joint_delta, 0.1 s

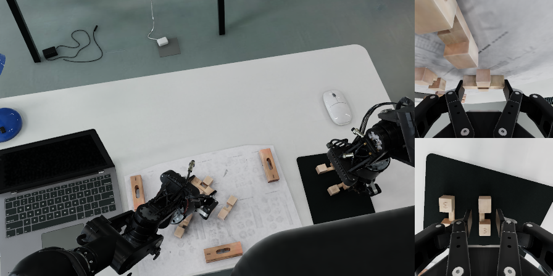R joints 80 -26 -55 59 -132 -7 33, 356 -337 45, 1 0 -100, -97 -22 -1, 37. L joints -46 4 3 -54 111 -1 4, 411 30 19, 49 -52 -70, 73 68 0, 67. Camera 85 72 964, 44 -7 -90, -16 -99 0

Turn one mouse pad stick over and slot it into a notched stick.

R461521505461503493492499 L500500500500500500500514
